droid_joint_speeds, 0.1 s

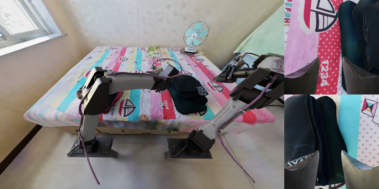R joints -50 130 131 -71 -51 -32, 398 -560 202, 73 35 -59, 6 -89 -45, 39. L joints -59 120 101 -23 -36 -59, 356 -160 168, 81 -20 -55, 6 -90 42, 40. Camera -86 -9 567, 67 1 -75, 1 -100 0

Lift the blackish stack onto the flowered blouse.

[-0.01, 0.10, 0.07, 0.00, -0.03, -0.05, 0.54, -0.05, 0.18, 0.21, -0.01, -0.04, -0.07, 0.54]
